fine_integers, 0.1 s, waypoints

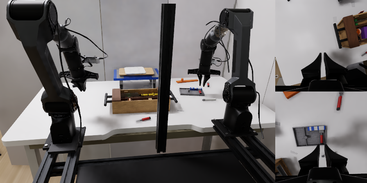R 374 -339 66, 15 -4 -99, -25 -97 0, 14. L 227 271 131, 33 -9 -94, -25 -97 0, 7. Camera -617 126 475, 91 -10 -40, -11 -99 0
37399,-33850,6567,30842,-3870,2396,1355,22698,27113,13075,30240,-3902,5310,662

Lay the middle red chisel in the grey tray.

38000,-34486,6458,30955,-3937,2122,3088,22702,27108,13105,30227,-3907,5321,600
